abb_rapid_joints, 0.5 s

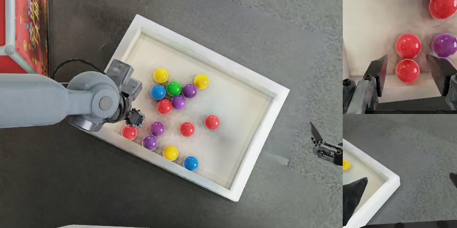R joints -120 49 44 114 33 -3 -7, 310 -340 240, 79 21 -58, 27 -96 1, 101. L joints 5 -51 83 -95 -113 25 -37, 320 99 80, 6 -15 -99, -41 -91 11, 50. Camera 122 -8 1188, 19 1 -98, 4 -100 0
T_ROB_R: MoveAbsJ [-120.2,48.8,43.6,113.7,33.4,-2.6,-7.5], vmax, fine, tool0;
T_ROB_R: g_MoveTo 101.4;
T_ROB_L: MoveAbsJ [4.8,-51.4,83.5,-95.0,-112.6,24.5,-37.3], vmax, fine, tool0;
T_ROB_L: g_MoveTo 50.0;

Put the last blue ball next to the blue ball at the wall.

T_ROB_L: MoveAbsJ [-1.0,-62.6,83.2,-86.7,-124.9,30.5,-43.8], vmax, fine, tool0;
T_ROB_L: g_MoveTo 49.5;
